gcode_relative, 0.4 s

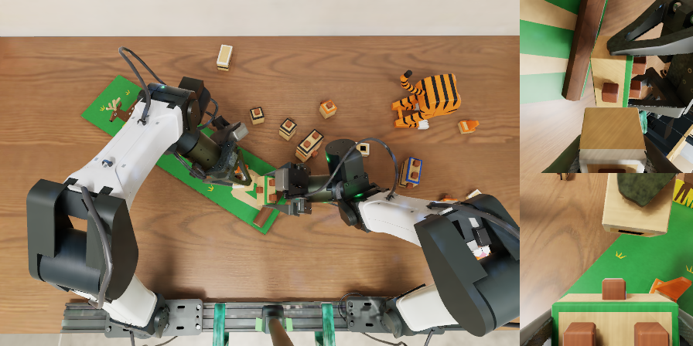R 260 9 96, 8 92 -38, 99 -2 15, 63. L 266 68 148, -30 -61 -73, -14 -73 67, 31. Camera 65 33 784, 33 -1 -95, -1 -100 0

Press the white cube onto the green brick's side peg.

T1 G91 G1 X0.4 Y1.5 Z0.9 A-0.1 B0.1 C-0.1 S22.7
T2 G91 G1 X0.0 Y0.0 Z0.0 A0.0 B0.0 C0.0 S0.0
